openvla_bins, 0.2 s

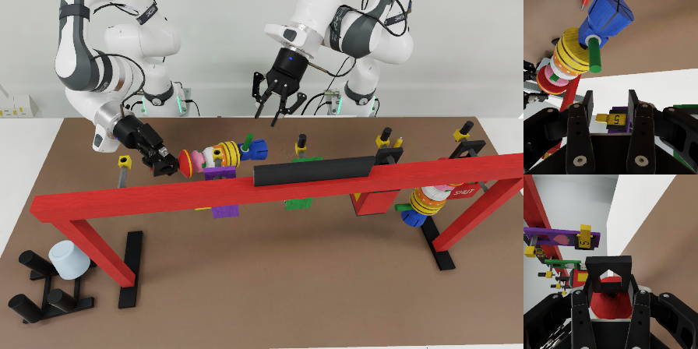R -224 -22 787, 76 61 -21, -21 55 81, 47. L 10 -136 786, -42 88 22, 89 45 -9, 41. Camera 876, 2 -58 -81

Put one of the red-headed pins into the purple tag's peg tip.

123 120 106 108 73 133 19 120 139 140 162 69 117 115
